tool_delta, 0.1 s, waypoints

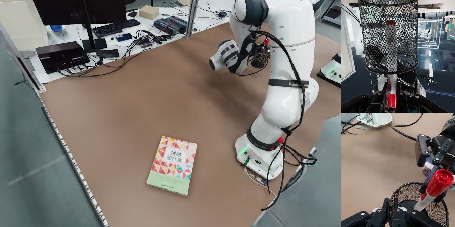R 648 575 994, -32 76 -56, -87 0 50, 9. L 593 527 1009, 90 -17 40, -41 0 91, 14. Camera 773, 6 76 65, 100 -8 0

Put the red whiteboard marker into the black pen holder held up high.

R500501500500500500491 L515500496501501500486
